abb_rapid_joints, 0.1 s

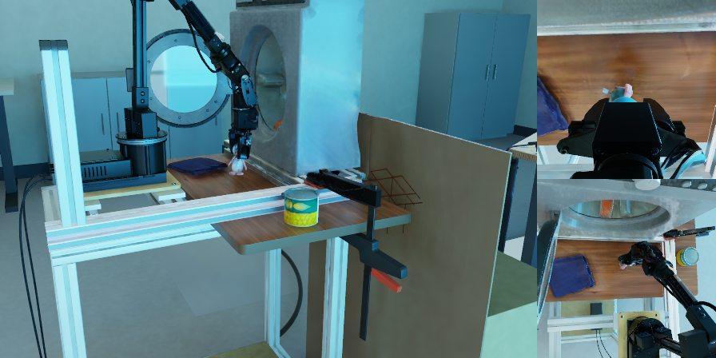R joints 10 4 45 1 42 10, 221 39 83, -2 0 -100, -1 -100 0, 37. Camera -184 -992 355, 40 87 -29, 91 -42 1
MoveAbsJ [10.2,3.8,44.9,1.3,42.0,9.6], vmax, fine, tool0;
g_MoveTo 36.6;

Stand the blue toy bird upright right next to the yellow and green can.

MoveAbsJ [8.3,-0.1,44.0,1.0,46.3,7.4], vmax, fine, tool0;
g_MoveTo 29.8;
